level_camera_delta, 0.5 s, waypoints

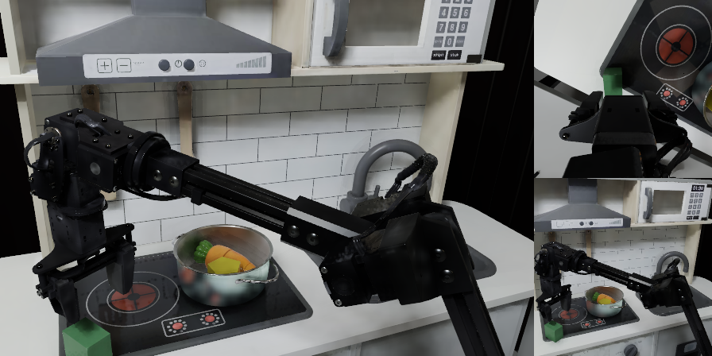R -152 277 375, 1 100 3, 60 -3 80, 46. Camera 356, 2 38 93, 100 -4 0

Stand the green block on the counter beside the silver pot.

R491512489497500501501
